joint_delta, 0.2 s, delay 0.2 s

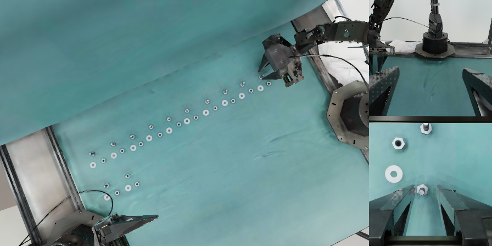R joints -65 5 47 47 35 -105, 245 -255 32, 0 47 -88, 100 2 1, 21. L joints 1 -57 69 -2 -15 1, 8 183 307, 3 -100 3, -100 -3 0, 62. Camera 136 75 760, 10 -5 -99, -42 -91 0

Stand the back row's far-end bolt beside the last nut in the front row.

R501514506516489481501
